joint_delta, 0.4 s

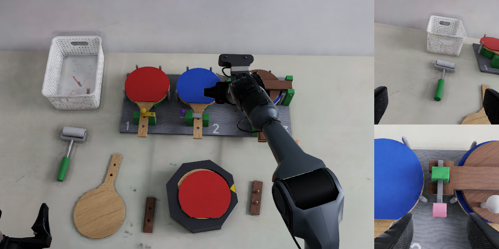R joints 20 127 -103 -11 43 24, 530 -149 114, 50 3 -86, 3 -100 -2, 52. L joints 1 1 1 7 22 -13, 175 313 169, 96 6 -29, 9 -99 11, 100. Camera -2 -50 946, 46 2 -89, 4 -100 0

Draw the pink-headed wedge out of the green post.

R502530484486479512501
